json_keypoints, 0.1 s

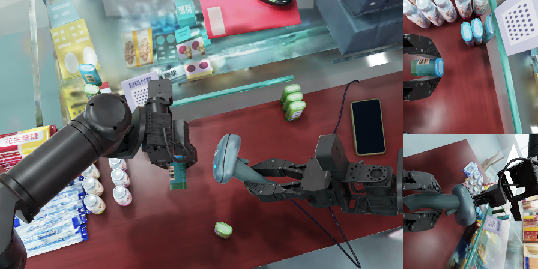R 355 -87 168, 38 72 -58, 77 -59 -24, 34. L 456 61 84, -4 -3 -100, -20 -98 4, 40. Camera 161 73 1014, 35 -9 -93, -24 -97 0
{"right": {"points": [309.1, -174.2, 237.3, 334.0, -71.2, 174.8, 375.3, -103.3, 161.7]}, "left": {"points": [460.9, 64.5, 203.4, 450.2, 31.5, 84.7, 462.0, 90.0, 82.4]}}

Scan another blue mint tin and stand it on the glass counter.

{"right": {"points": [309.1, -174.2, 237.3, 347.0, -81.4, 170.6, 362.3, -93.3, 165.8]}, "left": {"points": [465.9, 47.5, 224.8, 476.2, 25.3, 106.9, 478.8, 45.1, 105.2]}}
